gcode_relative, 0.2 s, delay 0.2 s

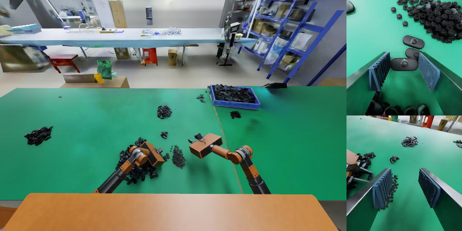R 464 -127 200, 68 45 -58, 55 -83 0, 41. L 432 82 32, 31 -40 -86, -79 -61 0, 43. Base. Camera 60 -1 835, 69 0 -72, 0 -100 0

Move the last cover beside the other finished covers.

T1 G91 G1 X0.0 Y0.0 Z0.0 A0.0 B0.0 C0.0 S40.0
T2 G91 G1 X-4.0 Y-1.6 Z-0.9 A0.3 B-0.1 C-2.7 S40.1
